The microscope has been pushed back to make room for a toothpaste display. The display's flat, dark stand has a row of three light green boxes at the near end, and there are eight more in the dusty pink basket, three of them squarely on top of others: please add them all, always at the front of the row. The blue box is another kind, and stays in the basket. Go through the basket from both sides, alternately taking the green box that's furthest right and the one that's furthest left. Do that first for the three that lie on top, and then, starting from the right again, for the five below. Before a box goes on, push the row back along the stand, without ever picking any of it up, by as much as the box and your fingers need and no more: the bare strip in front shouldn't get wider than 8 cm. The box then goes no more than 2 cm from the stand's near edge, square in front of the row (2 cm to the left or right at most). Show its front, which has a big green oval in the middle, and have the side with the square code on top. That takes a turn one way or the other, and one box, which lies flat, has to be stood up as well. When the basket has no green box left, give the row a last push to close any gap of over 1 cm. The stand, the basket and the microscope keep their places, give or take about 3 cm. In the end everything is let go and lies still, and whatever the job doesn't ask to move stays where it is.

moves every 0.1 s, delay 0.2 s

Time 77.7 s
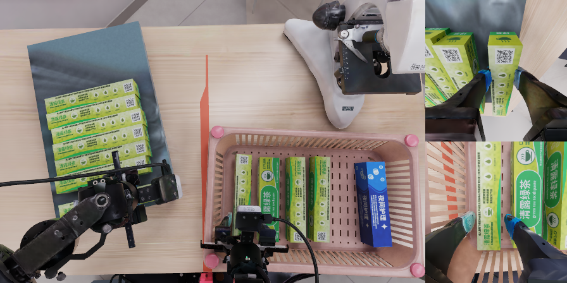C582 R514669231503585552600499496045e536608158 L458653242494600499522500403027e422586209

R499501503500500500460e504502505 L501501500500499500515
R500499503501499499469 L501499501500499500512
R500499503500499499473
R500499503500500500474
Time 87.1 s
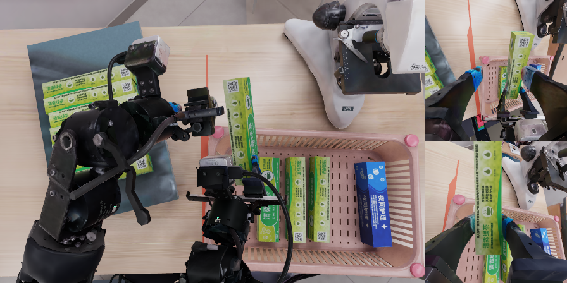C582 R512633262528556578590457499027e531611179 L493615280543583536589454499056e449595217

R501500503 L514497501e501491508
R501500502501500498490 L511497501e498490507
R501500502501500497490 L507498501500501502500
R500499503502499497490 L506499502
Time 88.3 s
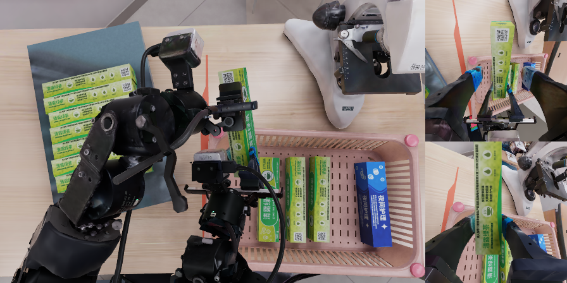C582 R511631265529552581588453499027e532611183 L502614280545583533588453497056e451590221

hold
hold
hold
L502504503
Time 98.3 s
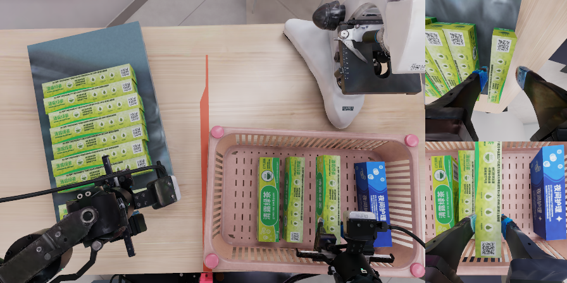C582 R556653230502585553600501494026e555598149 L458645241495600502531504405040e419585206

R502479502 L496501489508485496526
R502490502 L496500490508485496507
R502498500 L497500490508485496500
R502498500 L496500491508484496500
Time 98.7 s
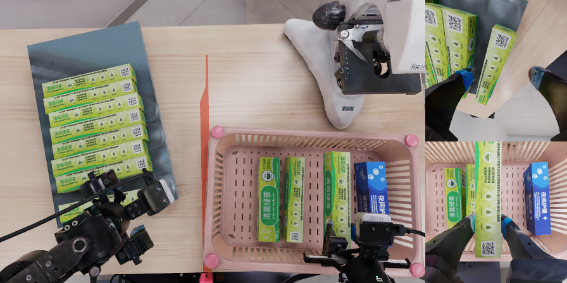C582 R556644231503584554600500495026e556596148 L457646238498599513550512414079e415585200

R502497500 L496501490508485495500
R501497501 L496501491508485495500
L496501490508484496500
L496500491508484496500
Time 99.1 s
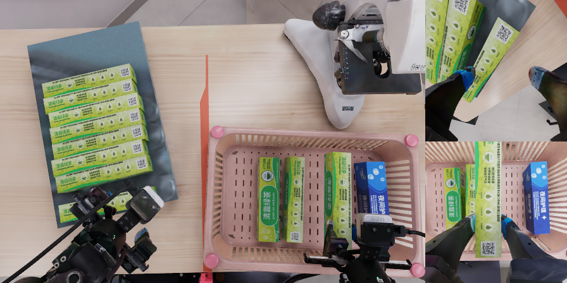C582 R556644231503584554600500494026e556596148 L457646235500597523566517427079e412585194

L496501491508484495500
L496501492508484495500
L495502492508484495500
L495502493508485495500e500508477
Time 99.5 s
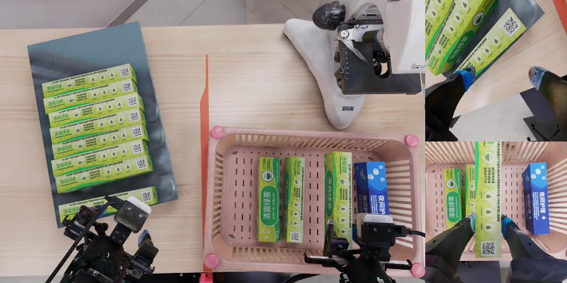C582 R556643231503584555600500494026e557596148 L455647232499593536584520450079e410585187

L494503493508485496500e503512472
L495504493507484495500
L498506494507484493500
L496506495507484493500
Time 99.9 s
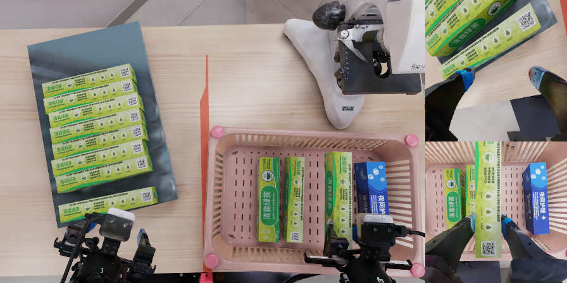C582 R556643231503584555600500494026e557596148 L453648230495588547594521472079e410588178

L494508495506483493500
L492509498507483494500e524515463
L491511500507483494500
L491513500506483493500
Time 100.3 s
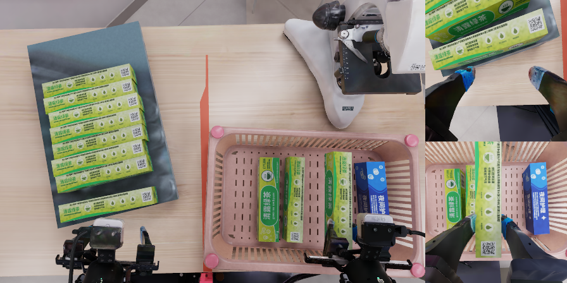C582 R556643231503584555600500494026e557596148 L452649230492582556599513494079e417595165

L490514504505484494500
L489515506505485494500e532513480
L491512512503491496500e529514489
L492509515501495498500
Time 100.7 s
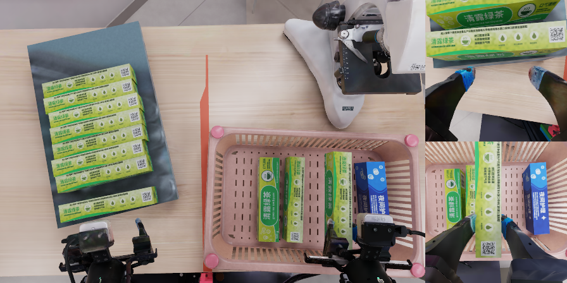C582 R556643231503584555600500494027e557596148 L449654231487577562599504516079e425599157

L492503521
L494499525
L495497523e516512511
L496497522e519512508
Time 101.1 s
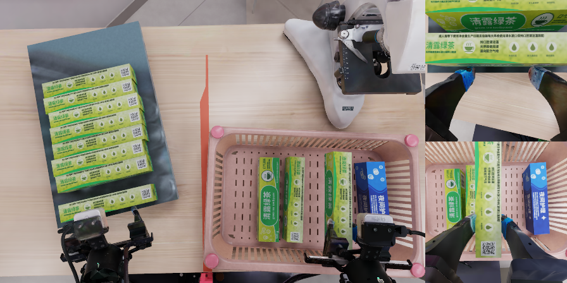C582 R556643231503584555600500494027e557596148 L446657236484577562597502523079e432604156

L496498519
L495497519
L494496519
L494494522503500501500e510507513
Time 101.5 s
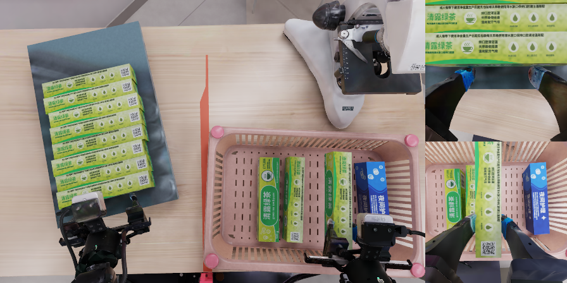C582 R556643231503584555600500494027e557596148 L446658242485578561597501523079e437607159

L493493524504500501500e511507513
L493492524504499501500
L493492522504499501500
L494491521504499501500
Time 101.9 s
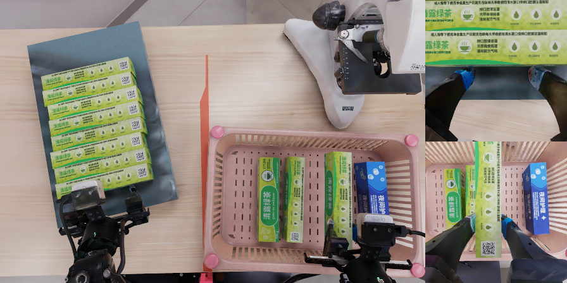C582 R556643231503584555600500494027e557596148 L445659246486579559597501522079e439609163

L496491511504500501500
L498490503504500501500
L499485497504500501500e505499490
L499483496e505499490
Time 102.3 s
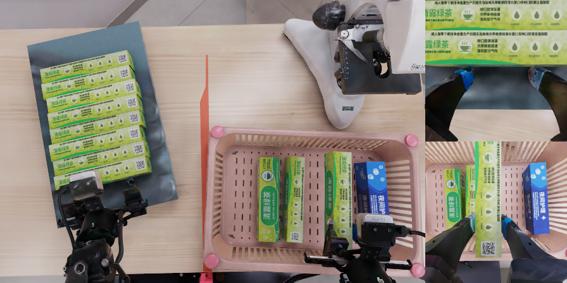C582 R556643231503584555600500494027e557596148 L444659250485579559597501523079e439610166

L500485495
L501489496
L500491497
L499491499
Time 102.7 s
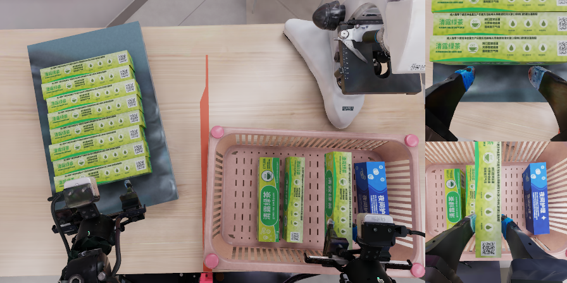C582 R556643231503584555600500494027e557596148 L444653248485577562597501523079e441609163

L499491499
L498490499e505501497
L498490499e506501497
L499494500
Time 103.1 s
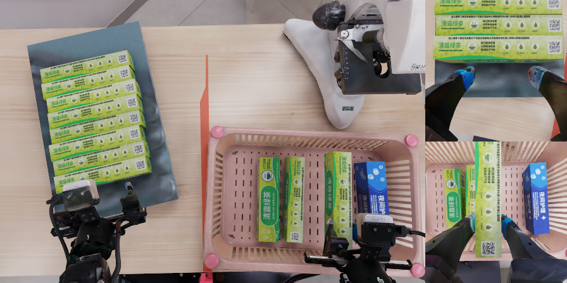C582 R556643231503584555600500494027e557596148 L445650247485577562597501523079e441609162

L500497501
hold
hold
hold
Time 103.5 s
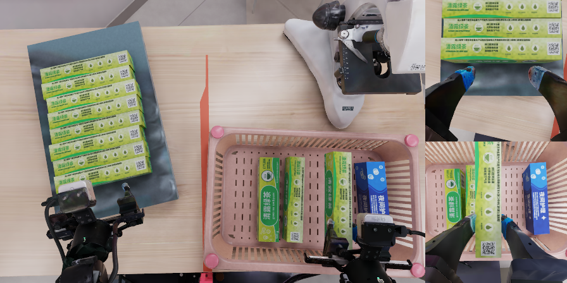C582 R556643231503584555600500494027e557596148 L444649247485577562597501523079e442609161

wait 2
R495500500500497501490 L497499495501499500500
R490500501500495501490 L494499490501498500500
R479499503500489501490 L488501478501496501500
R470499503500484502490 L483501470503494501500
R477498503500488501490 L487502476501495500500
R479498504500489501490 L486503475501495500500
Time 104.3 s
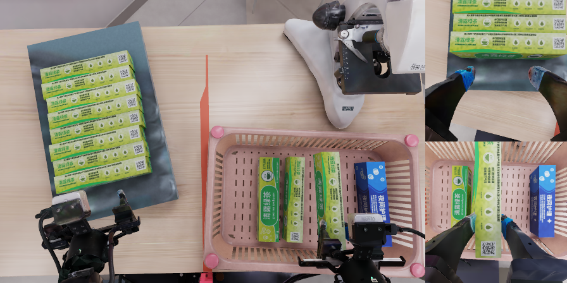C582 R551643231497584554600501504027e558596149 L441648242482575564597501526079e442607155

R475498505501487501490 L484500473503494500500e509484471
R475498504501487502490 L485503470501494500500e510484472
R473498504501486502490 L486502470501494500500
R469498505501484502490 L484501469503494501500
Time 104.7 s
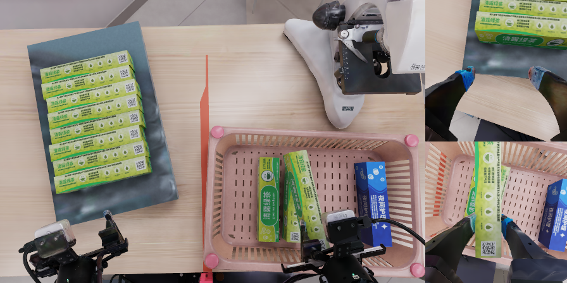C582 R542643232487584553598503520027e559596151 L435648232476572565594501533079e444602145

R476498504501488502490 L488502475501496500500
R476498504501487501490 L492503482500497500500
R470499505501484501490 L493500489
R462498506502481503490 L496501491
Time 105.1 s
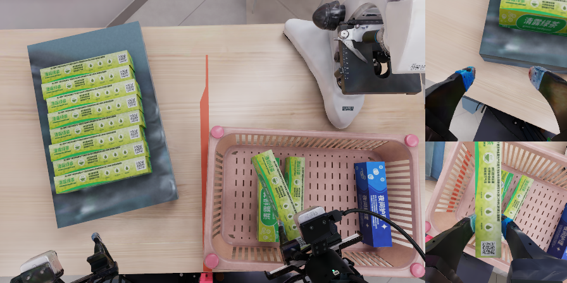C582 R532642233475583550592505538027e560598155 L431649222472570565592501539079e446595136

R463498505502481503490 L498501496
R463499505502481502490 Le493498500
R463499506502481501490 Le492498501
R463499506502481501490
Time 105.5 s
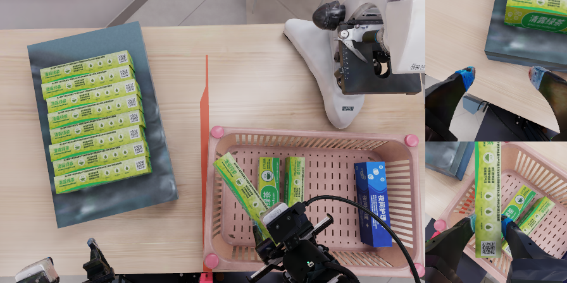C582 R518641234461581544580506560027e560601162 L429649219471570565592501540079e447593134

R462498506502481502490
R462499506502481502490
R462500506503481501490
R462500505503481500490
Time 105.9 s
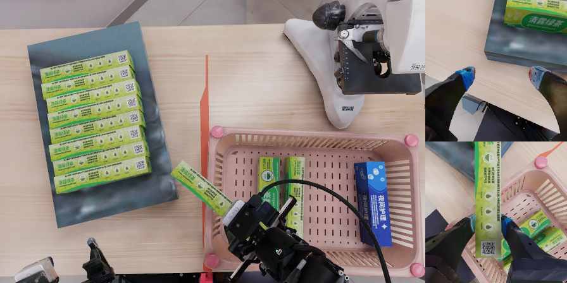C582 R504641236449579534561505579027e558605172 L429649220471570566592500540079e445593135

R462500505502481500490
R462500506502481500490e489501538
R462500506502481500490e490497540
R462501505502481499490
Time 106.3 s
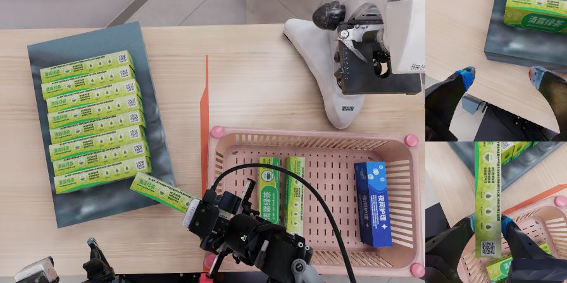C582 R489642237442578522538502592027e552607183 L429649220471570566592500540079e445593135

R461501504501481499490
R461501504501481498490
R463502505501481497490e478486541
R463504504501481496490e476481543
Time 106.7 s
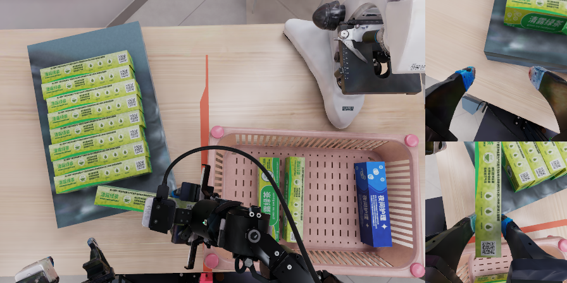C582 R475642239439579508513500599027e545606197 L429649220471570566592500540079e445593135

R465505505501480495490
R469508504500483496490
R474511505500487497490
R488517505500492496490
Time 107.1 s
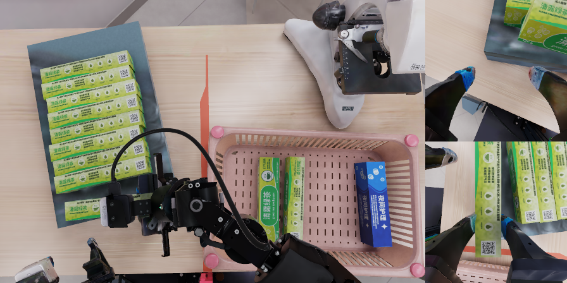C582 R461644239443582493487499599027e535600211 L429649220471570566592500540079e445593135

R496520505501496497490
R500518503
R500515501
R499509500
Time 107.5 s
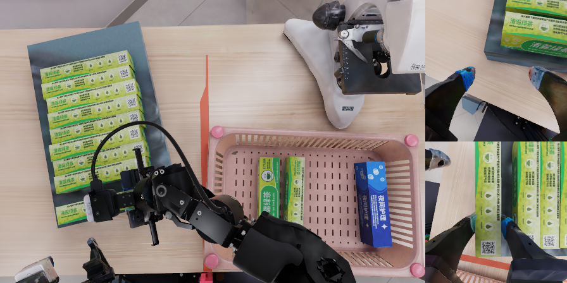C582 R456651241446583488477500597027e528593219 L429649220471570566592500540079e445593135

R498505498
R498502498499500500515
R498501498499500500515
R499500499500500500513
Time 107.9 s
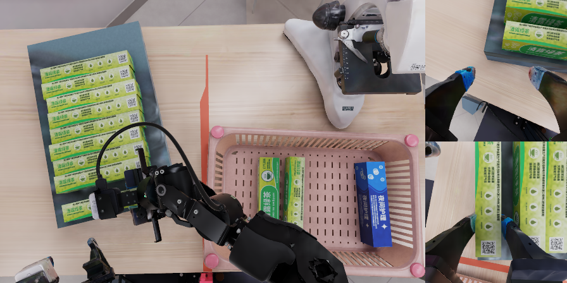C582 R456654241446583488477499597027e526592219 L429649220471570566592500540079e445593135

hold
hold
hold
hold
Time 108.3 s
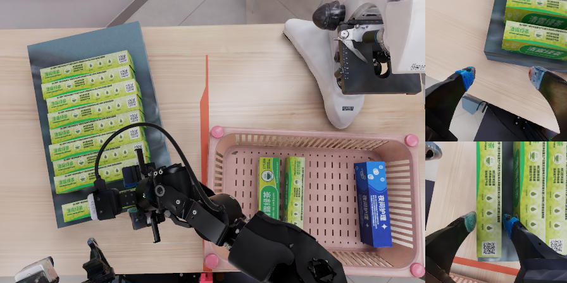C582 R455653241446583488477499597040e526592219 L429649220471570566592500540079e445593135

R500496500
R500490500
R499485500
R500484502
R499485503
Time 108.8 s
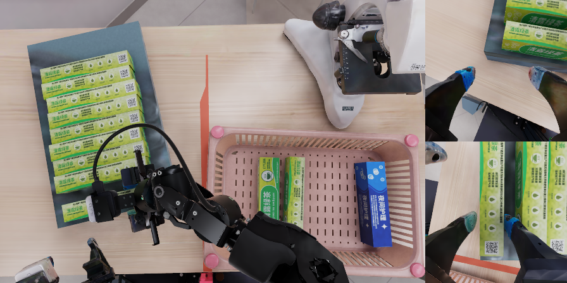C582 R455652240447584487477501597040e527592219 L429649220471570566592500540079e445593135

R499488503
R500491503
R501491503
R501490503
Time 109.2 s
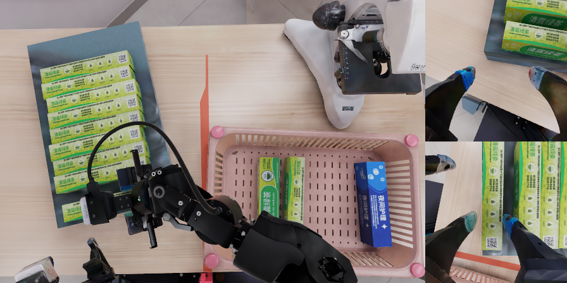C582 R455647240446583486476501597040e528592219 L429649220471570566592500540079e445593135

R500490504
R500492503
R500495503
R501497503
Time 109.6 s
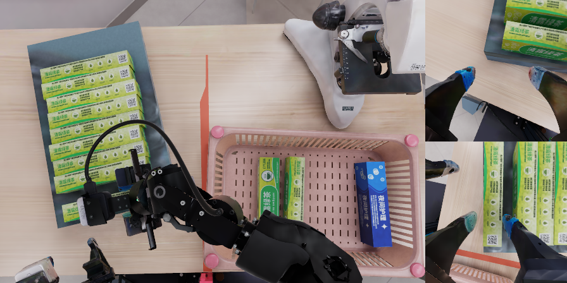C582 R455645240446583487476501597040e529591220 L429649220471570566592500540079e445593135

R501498503
R500498503
R500498503
R500498503
R500499502
hold
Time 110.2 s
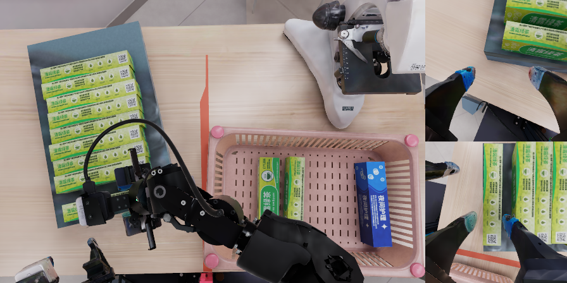C582 R455644240446583487477500597040e529591220 L429649220471570566592500540079e445593135

hold
R504500501500502500518
R507500500500505500518
R515502498499510500511
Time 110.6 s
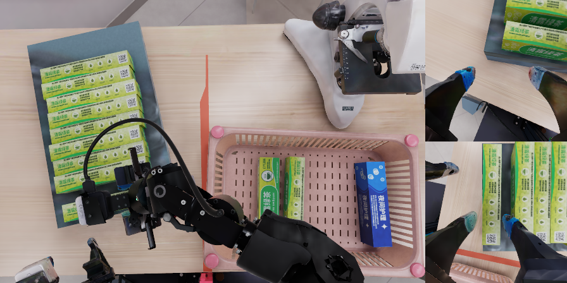C582 R455644241446583488477500597044e530591220 L429649220471570566592500540079e445593135

R519503494499514500500
R523504493499516500500
R522502492499516501500
R523502493499517501500
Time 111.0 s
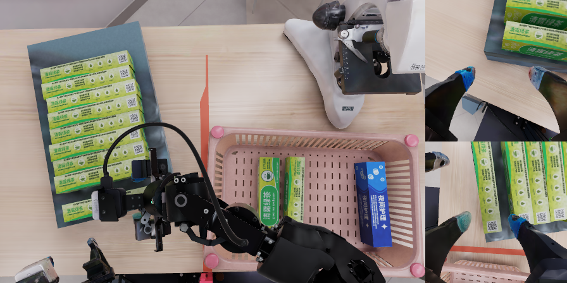C582 R462644242446584498494499600058e538594217 L429649220471570566592500540079e445593135

R523503493499517500500
R523503493499517500500e520512476
R523503493499516500500e518511475
R523503493499517501500
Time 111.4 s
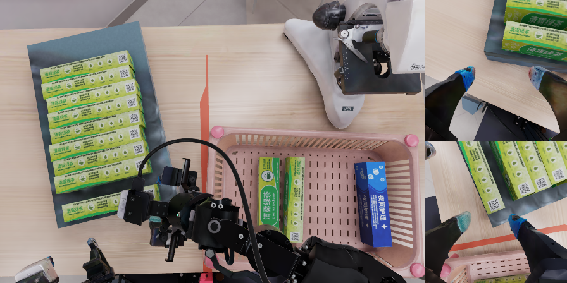C582 R471644241446584511519499598058e548597211 L429649220471570566592500540079e445593135

R524503494499517501500
R524503494499517500500
R524503495499517500500
R523503494499517500500
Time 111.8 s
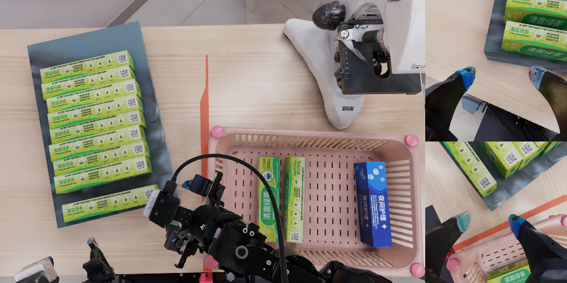C582 R481645240450584524543499590058e555600202 L429649220471570566592500540079e445593135

R524503494500517500500
R523503494500517501500
R524503494499517501500
R524503494499517500500
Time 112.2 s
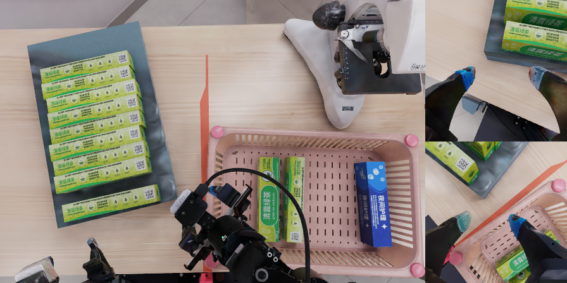C582 R491646239458584536564499577058e561600195 L429649220471570566592500540079e445593135

R524502495500517500500
R523502495500517500500
R524503495500517500500
R523503495500517500500e501503474
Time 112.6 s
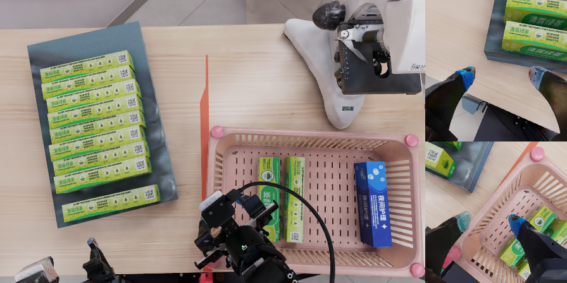C582 R501647238469584545581499558058e565600188 L429649220471570566592500540079e445593135

R524503495500517500500e498504471
R524503493499518501500
R524503494499518501500
R523503495500518500500 L505501503499501499500
